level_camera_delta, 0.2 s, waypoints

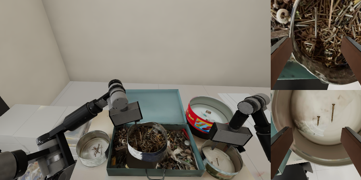R 431 641 363, 0 100 -1, 97 -1 -23, 50. L -22 571 434, 20 98 6, 97 -20 16, 50. Base. Camera 777, 0 59 81, 100 0 0

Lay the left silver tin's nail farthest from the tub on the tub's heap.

done
